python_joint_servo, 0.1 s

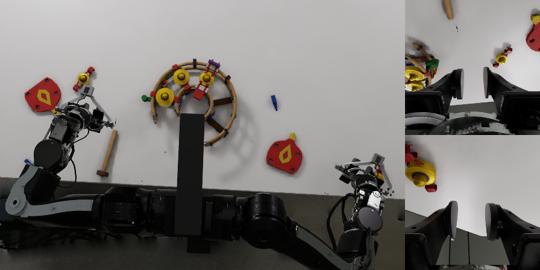R joints -39 53 16 78 67 7 -21, 177 -475 76, 60 -22 -77, 41 91 6, 37. L joints 0 -69 15 105 -65 2 53, 274 313 148, 45 -9 -89, 21 98 1, 30. Camera 10 -17 1560, 15 1 -99, 7 -100 0
right.servo_j([-0.682, 0.924, 0.279, 1.357, 1.170, 0.117, -0.373])
right.gripper.move(0.037)
left.servo_j([-0.002, -1.202, 0.260, 1.826, -1.135, 0.041, 0.918])
left.gripper.move(0.030)

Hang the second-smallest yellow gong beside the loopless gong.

right.servo_j([-0.863, 1.034, 0.350, 1.205, 1.235, 0.301, -0.245])
right.gripper.move(0.038)
left.gripper.move(0.032)
